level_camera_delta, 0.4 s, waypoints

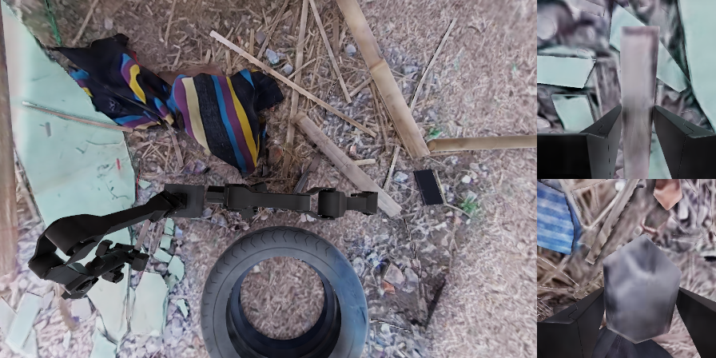R -98 751 -27, -4 100 -1, -96 -5 -26, 54. L -559 769 -257, -1 100 1, -94 -1 35, 23. Camera 834, 0 100 5, 100 0 0

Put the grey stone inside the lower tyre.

R514399435498500512459 L537431475500487500477
